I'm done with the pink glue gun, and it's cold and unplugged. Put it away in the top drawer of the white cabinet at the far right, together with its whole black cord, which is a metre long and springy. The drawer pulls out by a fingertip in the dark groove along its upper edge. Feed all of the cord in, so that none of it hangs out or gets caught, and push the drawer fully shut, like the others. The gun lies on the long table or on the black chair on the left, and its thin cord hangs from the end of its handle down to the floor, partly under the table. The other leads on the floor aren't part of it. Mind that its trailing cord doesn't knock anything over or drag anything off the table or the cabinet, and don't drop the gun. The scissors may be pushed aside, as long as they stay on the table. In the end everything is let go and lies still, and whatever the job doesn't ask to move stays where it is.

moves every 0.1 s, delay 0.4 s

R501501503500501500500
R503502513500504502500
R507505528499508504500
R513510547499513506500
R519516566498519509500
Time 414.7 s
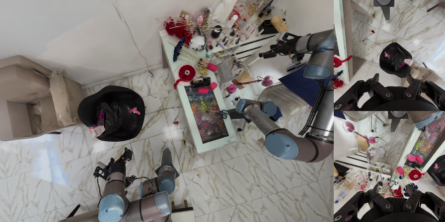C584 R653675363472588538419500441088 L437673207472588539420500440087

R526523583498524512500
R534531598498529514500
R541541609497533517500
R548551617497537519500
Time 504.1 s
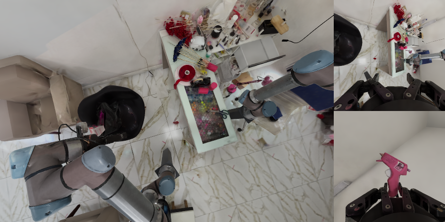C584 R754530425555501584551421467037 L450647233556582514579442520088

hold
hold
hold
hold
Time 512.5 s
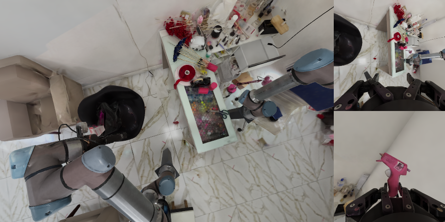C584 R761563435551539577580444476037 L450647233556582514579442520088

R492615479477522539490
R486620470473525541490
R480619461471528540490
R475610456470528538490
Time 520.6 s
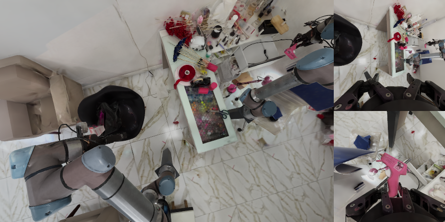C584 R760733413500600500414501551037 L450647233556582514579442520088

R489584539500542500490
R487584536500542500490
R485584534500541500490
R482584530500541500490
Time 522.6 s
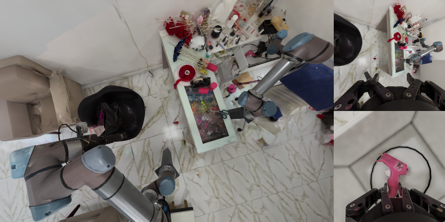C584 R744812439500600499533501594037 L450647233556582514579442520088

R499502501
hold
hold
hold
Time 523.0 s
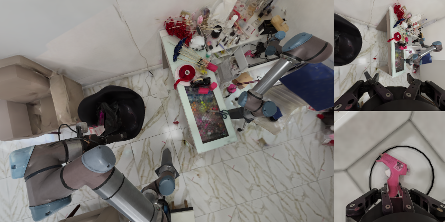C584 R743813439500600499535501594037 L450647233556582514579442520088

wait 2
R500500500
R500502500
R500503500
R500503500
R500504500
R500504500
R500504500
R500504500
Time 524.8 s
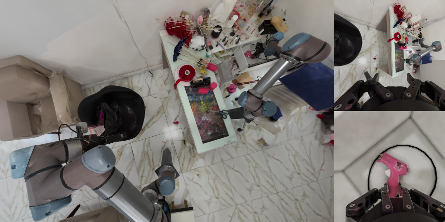C584 R743816439500600499536501593037 L450647233556582514579442520088

R500504500
R500504499
R500504499
R500504500
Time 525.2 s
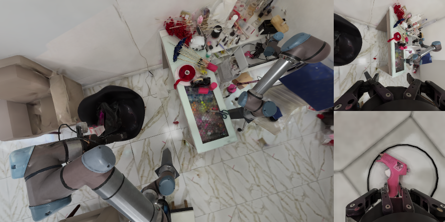C584 R743817440500600499536501593037 L450647233556582514579442520088

R500504499
R499504499
R500500500
R500500500
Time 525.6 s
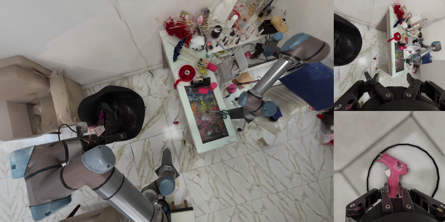C584 R743818440500600500535500593037 L450647233556582514579442520088

R500499500
hold
R500499499500500500523
R500499499500500500523
R500499499500500500523
R500499500500500500523
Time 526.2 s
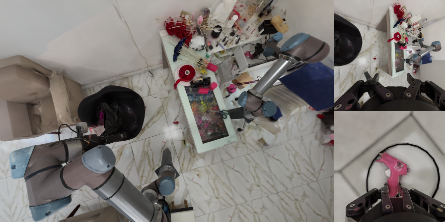C584 R743818440500600499535501593037 L450647233556582514579442520088

R500499500500500500521
R500499500500500500505
hold
hold
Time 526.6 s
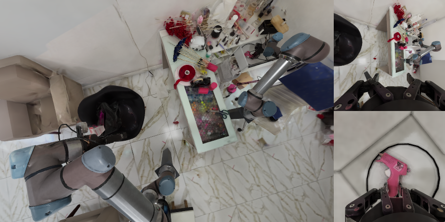C584 R743818440500600499535501594055 L450647233556582514579442520088

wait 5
R500485500
R500470500
R500448500
R500432500
R500420500
R500413500
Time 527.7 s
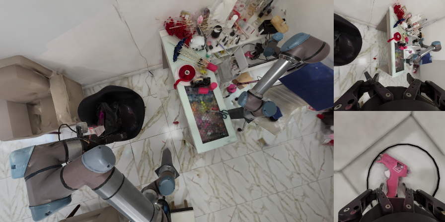C584 R743815440500600499535501594060 L450647233556582514579442520088

R500409499
R500429500
R500428500
R500426500
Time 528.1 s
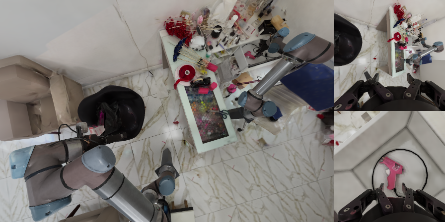C584 R743800440500600499535501594060 L450647233556582514579442520088

R500419501
R500435501
R500453501
R500473500
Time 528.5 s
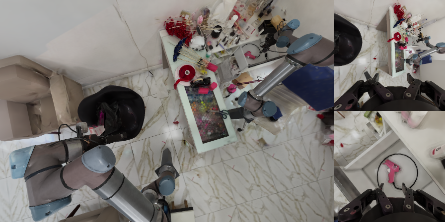C584 R743782439500600499535501594060 L450647233556582514579442520088

R500486500
R500493501
R501496501
R501498501
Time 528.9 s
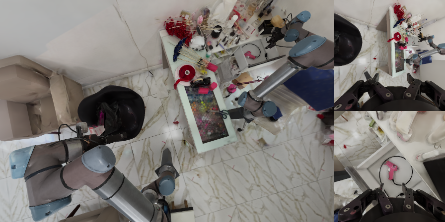C584 R743767439500600499535501594060 L450647233556582514579442520088

hold
hold
hold
hold
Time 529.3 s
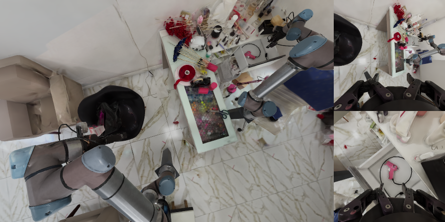C584 R743765439500600499535501594060 L450647233556582514579442520088

R501503497501502501500
R506508488503507502500
R511515474506514505500
R515522457510523509500
R517526441513531512500
R515529428516538515500
R509527418519543518500
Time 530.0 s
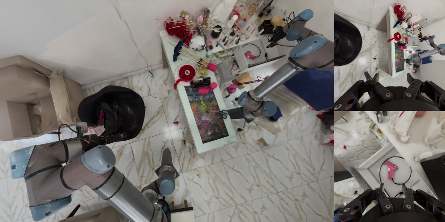C584 R744766438499600501538500592060 L450647233556582514579442520088

R501523412520545519500
R492517412521545519500
R483511417520543518500
R477505426519538517500
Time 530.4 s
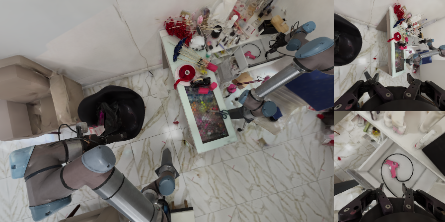C584 R749773422489598516565495576060 L450647233556582514579442520088

R475501440516532514500
R478499456512524511500
R484498471508515507500
R490499483505509504500
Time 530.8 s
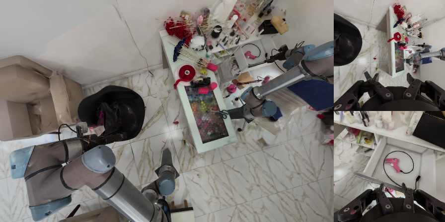C584 R747776404484593535586496550060 L450647233556582514579442520088

R494499491502504502500
R497500495
R498500498
hold
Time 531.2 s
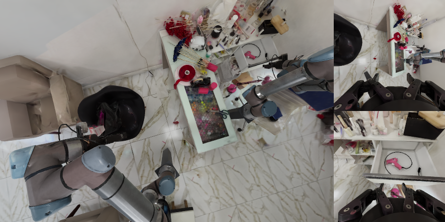C584 R743776393484587546594500533060 L450647233556582514579442520088

hold
hold
hold
hold
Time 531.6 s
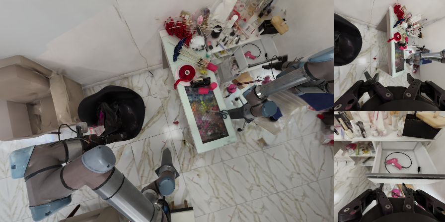C584 R742776393484587547595500532060 L450647233556582514579442520088

hold
R500506501
R500512502
R500518503
R499522503
R499524503
R498525503
R498525503
R498523503
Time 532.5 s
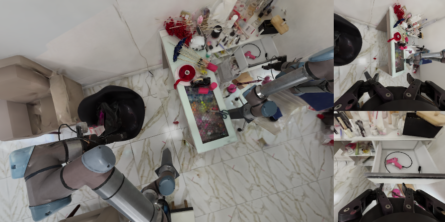C584 R742779393484587547595500532060 L450647233556582514579442520088

R498522505
R497522507
R497521510
R497521512
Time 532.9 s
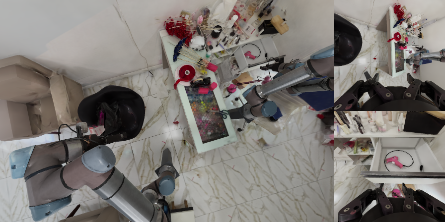C584 R742784394484587547595500532060 L450647233556582514579442520088

R497521513
R497521513
R496517516
R495512519
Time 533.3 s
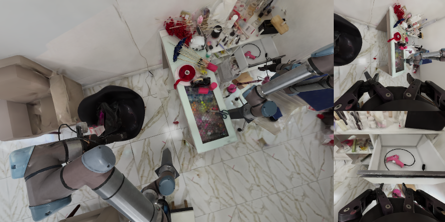C584 R741789395484587547595500532060 L450647233556582514579442520088

R494507521
R493504523
R493503524
R493502524
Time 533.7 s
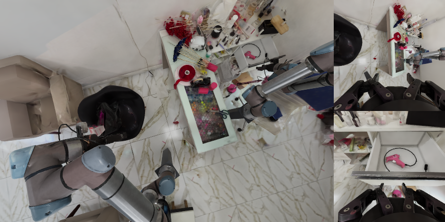C584 R740794399484587547595500532060 L450647233556582514579442520088

R493502524
R494501521
R494501521
R494501522
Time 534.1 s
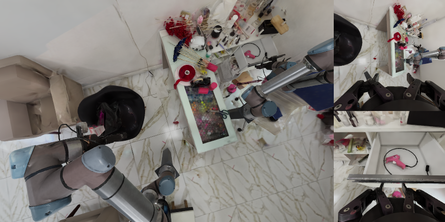C584 R738795404484587547595500532060 L450647233556582514579442520088

R494501523
R493501524
R493500524
R493500524
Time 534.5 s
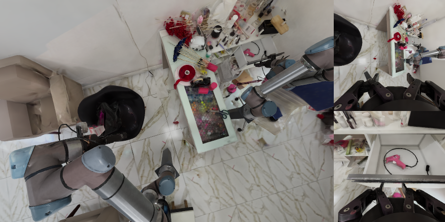C584 R737795409484587547595500532060 L450647233556582514579442520088

R492500524
R493501522
R493501522
R493501522
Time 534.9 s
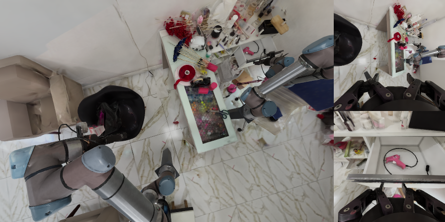C584 R735795415484587547595500532060 L450647233556582514579442520088

R493501523
R493501524
R493501524
R493501525
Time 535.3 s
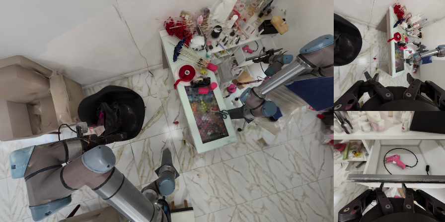C584 R733795420484587547595500532060 L450647233556582514579442520088

R492501525
R493501522
R493500522
R493500522
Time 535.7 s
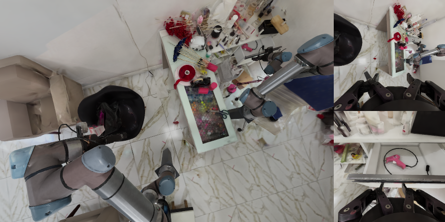C584 R731795426484587547595500532060 L450647233556582514579442520088

R493501523
R493501524
R493501524
R492501525
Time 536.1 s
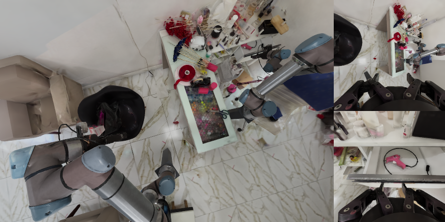C584 R730795431484587547595500532060 L450647233556582514579442520088

R492501525
R493501522
R493501522
R493501522
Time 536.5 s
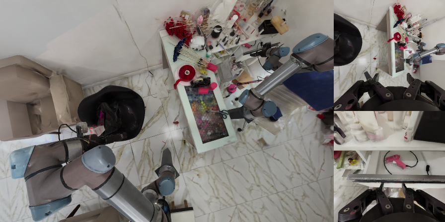C584 R728795437484587547595500532060 L450647233556582514579442520088

R493501522
R493501521
R494501520
R494501518
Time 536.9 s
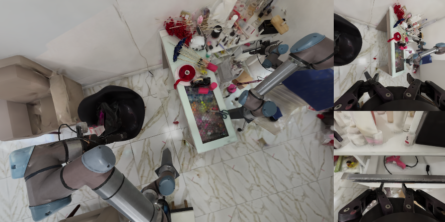C584 R726795442484587547595500532060 L450647233556582514579442520088

R495501516
R495501515
R496501513
R496501511
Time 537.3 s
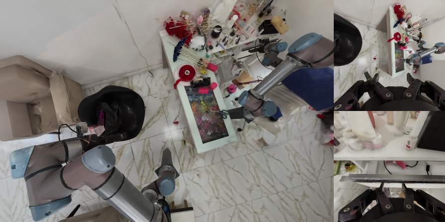C584 R725795446484587547595500532060 L450647233556582514579442520088

R497501510
R497501509
R497501509
R497501508
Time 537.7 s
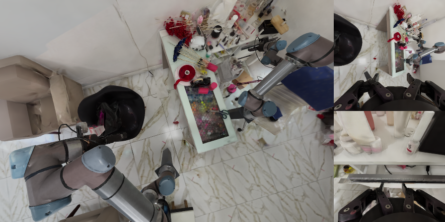C584 R723795450484587547595500532060 L450647233556582514579442520088

R497501508
R497501507
R498501506
R498501506
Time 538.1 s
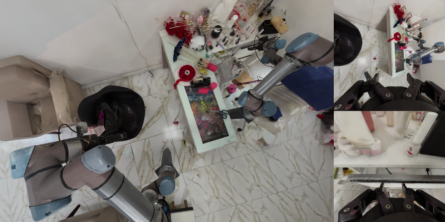C584 R723795451484587547595500532060 L450647233556582514579442520088

R498501505
R498501505
R499501505
R499501505
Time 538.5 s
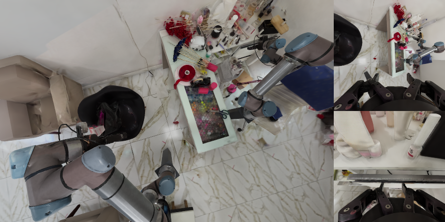C584 R722795453484587547595500532060 L450647233556582514579442520088

R499501505
R499501505
R498501505
R498501505
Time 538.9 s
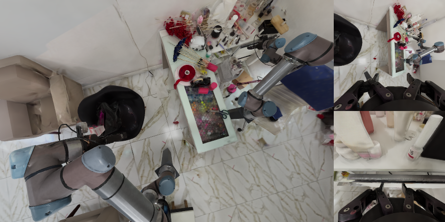C584 R722795454484587547595500532060 L450647233556582514579442520088

R498501505
R498501504
R499501504
R499501503
